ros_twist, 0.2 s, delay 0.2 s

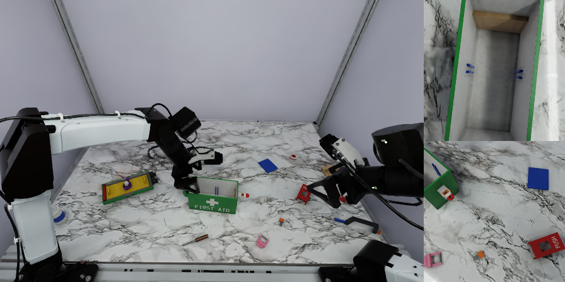R 162 -285 236, 58 43 -69, 60 -80 -1, 95. L 249 41 128, -2 -44 -90, -100 1 2, 94. Camera -175 -1 643, 76 0 -65, 1 -100 1

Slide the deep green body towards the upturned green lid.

right_twist: {linear: {x: 0.000, y: 0.000, z: 0.000}, angular: {x: 0.00, y: 0.00, z: 0.00}}
right_gripper: {position: 0.095}
left_twist: {linear: {x: -0.004, y: -0.025, z: -0.012}, angular: {x: -0.07, y: -0.01, z: -0.12}}
left_gripper: {position: 0.094}
